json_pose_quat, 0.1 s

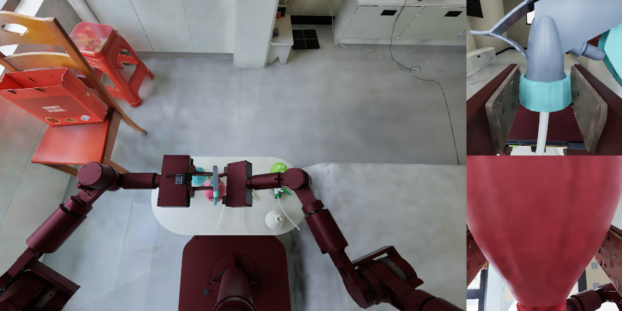R 398 69 307, 3 83 -56, -100 3 0, 67. L 387 60 452, -1 -100 -1, -100 1 0, 30. Base. Head 0 70. Camera 271 1 977, 34 0 -94, 0 -100 0
{"right": {"position": [0.398, 0.069, 0.307], "rotation": [0.337, -0.613, 0.635, 0.328], "gripper": 0.067}, "left": {"position": [0.387, 0.060, 0.452], "rotation": [0.500, 0.500, -0.503, 0.497], "gripper": 0.030}, "base": [0.000, 0.000, 0.000], "head": [-0.001, 1.222]}

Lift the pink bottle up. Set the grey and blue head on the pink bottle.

{"right": {"position": [0.400, 0.069, 0.314], "rotation": [0.339, -0.613, 0.634, 0.327], "gripper": 0.026}, "left": {"position": [0.391, 0.064, 0.442], "rotation": [0.505, 0.495, -0.495, 0.505], "gripper": 0.000}, "base": [0.000, 0.000, -0.001]}
